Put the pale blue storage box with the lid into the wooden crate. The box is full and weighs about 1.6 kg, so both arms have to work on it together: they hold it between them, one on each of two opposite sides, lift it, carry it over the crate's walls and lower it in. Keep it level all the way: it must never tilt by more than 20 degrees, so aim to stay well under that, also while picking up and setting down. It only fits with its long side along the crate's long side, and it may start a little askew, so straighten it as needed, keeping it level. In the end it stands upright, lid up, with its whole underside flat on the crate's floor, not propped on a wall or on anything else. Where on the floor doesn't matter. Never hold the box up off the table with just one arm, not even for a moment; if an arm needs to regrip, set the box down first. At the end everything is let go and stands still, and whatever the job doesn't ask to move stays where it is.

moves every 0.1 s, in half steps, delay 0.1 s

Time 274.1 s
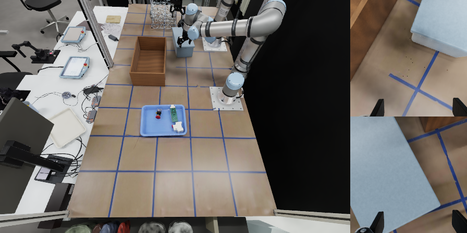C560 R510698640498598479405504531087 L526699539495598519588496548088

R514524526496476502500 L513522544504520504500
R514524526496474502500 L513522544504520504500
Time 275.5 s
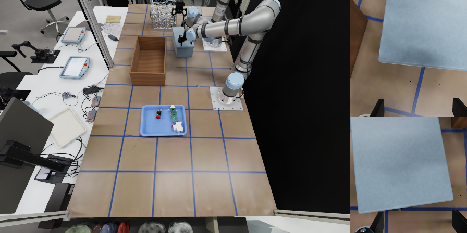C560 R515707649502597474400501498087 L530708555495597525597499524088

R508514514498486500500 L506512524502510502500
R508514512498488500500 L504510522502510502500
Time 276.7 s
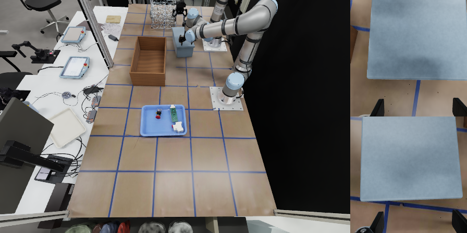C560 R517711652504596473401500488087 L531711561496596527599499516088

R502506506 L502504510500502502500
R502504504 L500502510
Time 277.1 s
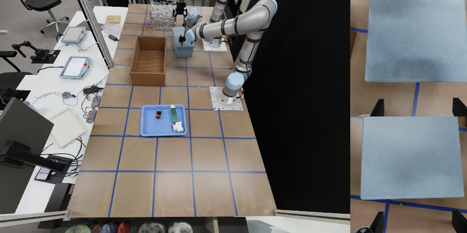C560 R518712653503596473401500487087 L532712562496596527599500516088

R502506504500498500500 L500504508
R502506504 L500504508
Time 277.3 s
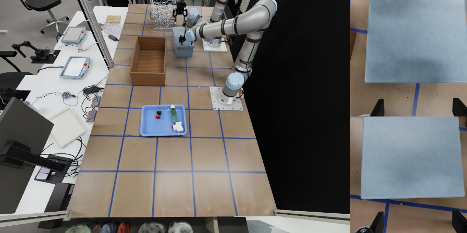C560 R518712653503596473401500487087 L532712562496596527599500516088

R502506506 L500504508500502500500
R502506506 L500504508
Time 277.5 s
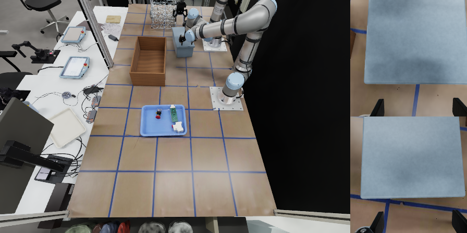C560 R518712653504596473401500487087 L532712563496596527599500515088

R502504504 L500502508
R502504504 L500502506
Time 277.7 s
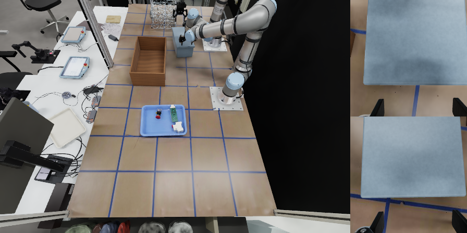C560 R518712654504596473401500486087 L532713563496596527599500515088

L500500504
hold
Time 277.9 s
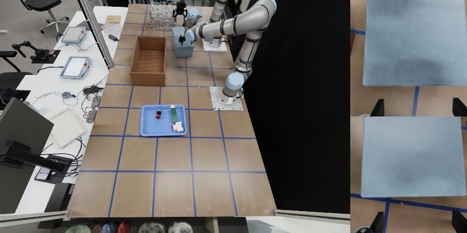C560 R518713654504596473401500486087 L532713563496596527599500515088

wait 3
R500510498498498500500 L500510502502500500500
R502522496 L500522502
R502532494496500500500 L500534502504500500500
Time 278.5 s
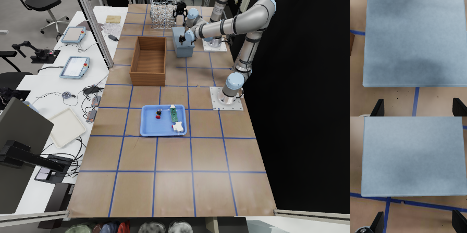C560 R518713654504596473401500486087 L532713564496596527599500515088

R502540494494500500500 L502544500504500500500
R502544492494500498500 L502548500506500500500
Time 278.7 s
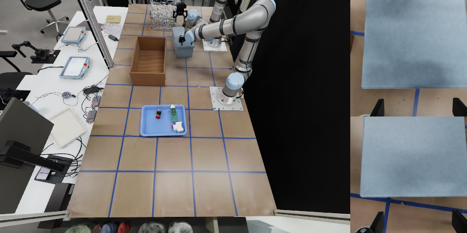C560 R519715654504596472401500486087 L532715564496596528599500515088

R502546492494500498500 L502550500
R502548492494500498500 L502550500506500502500
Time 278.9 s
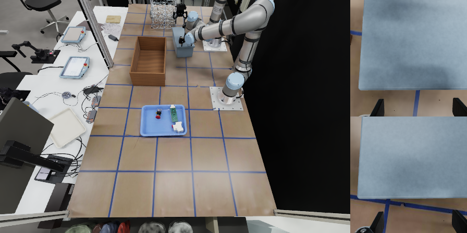C560 R519718653504596471401500486087 L532717564496596529599500514088

R500548492 L502550500
R500548490 L500550502
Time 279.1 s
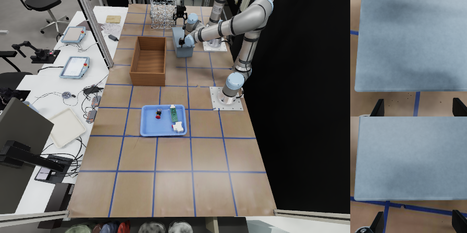C560 R519720653505595470401500486087 L532720565496595530599500514088

R500546490496500500500 L500550504
R502542490 L500546504502500500500
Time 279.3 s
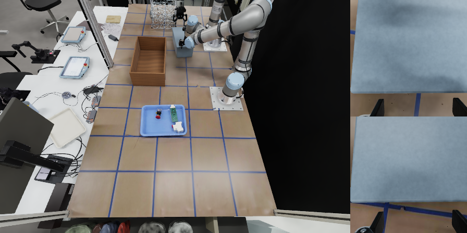C560 R519723653505595469401500486087 L532723565495595531599500514088

R502536490 L500540504
R502532490 L502536504
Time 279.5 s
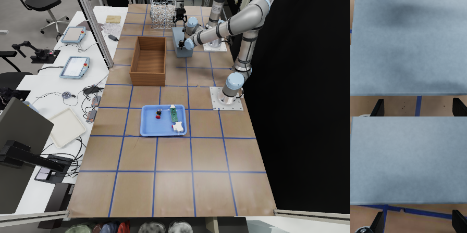C560 R519726652505595469401500486087 L532726565495595531599501514088

R500530490 L502534504
R500524492 L502528504
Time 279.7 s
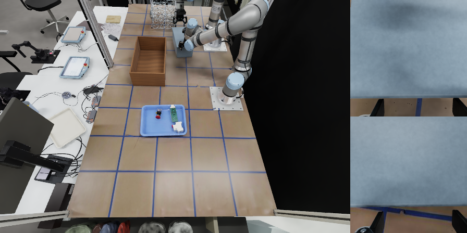C560 R519728652505595468401500486087 L532728565495595532599501514088

R500520490 L502524504
R500518490 L500522506
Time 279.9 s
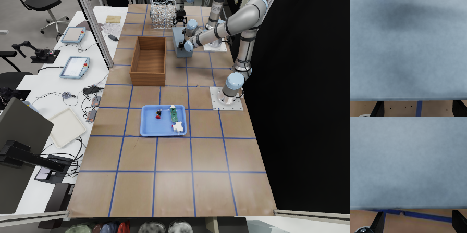C560 R519730651505595468401500486087 L532729566495595532599501514088

R500514488 L500516508
R500510486 L500512510
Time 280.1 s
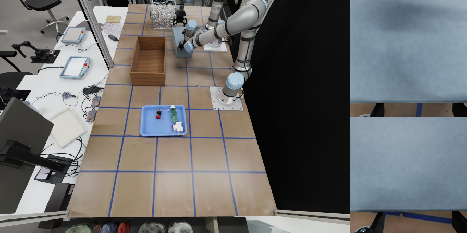C560 R519731651505595468401500486087 L532731566495595532599500514088

R500500488 L500502508
R500492488 L498494508
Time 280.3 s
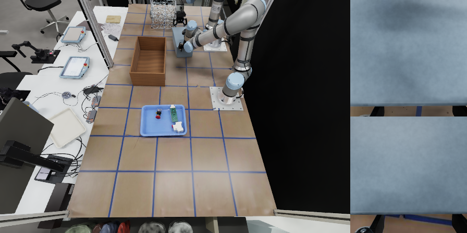C560 R519732650505595468401500486087 L532731567495595532599500514088

R500482492 L498484504
R500472494 L500476502
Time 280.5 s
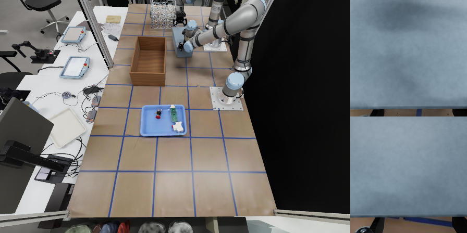C560 R519731649505595468401500486087 L532731567495595532599500514088

R500468496 L500468502
R498464498 L500462502
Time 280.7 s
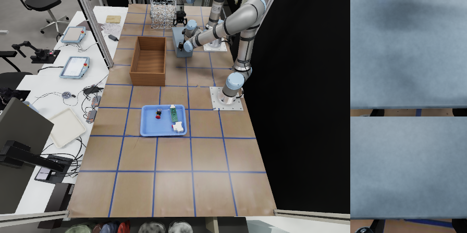C560 R520730649505595468401500486087 L532731567496595531599500514088

R498472498 L498468502
R498480498 L498476502
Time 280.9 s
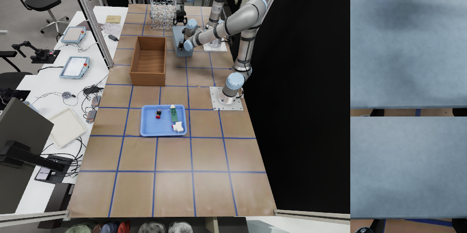C560 R520728649505595468401500486087 L532729567496595531599500514088

R498486498 L498484502
R498492498 L498488502
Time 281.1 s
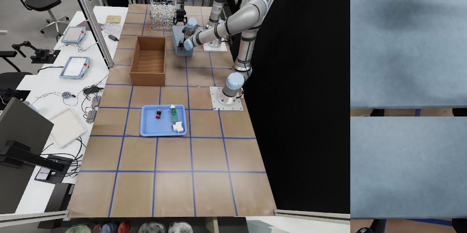C560 R520727649505595468401500486087 L532728567496595531599500514088

R498494498 L498492502
R498494498 L498492502
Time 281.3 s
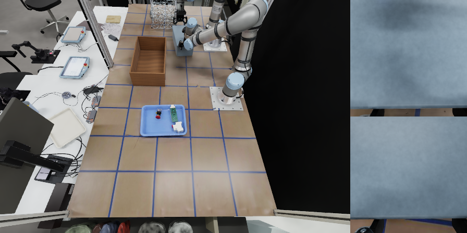C560 R520727649505595468401500486087 L532727567496595531599500514088

R498496498 L498492502
R498496498 L498492502
R498484496 L498480502
R498470496 L498468502
R496446490500502500500 L490444498502502500500
R492426486 L484424494
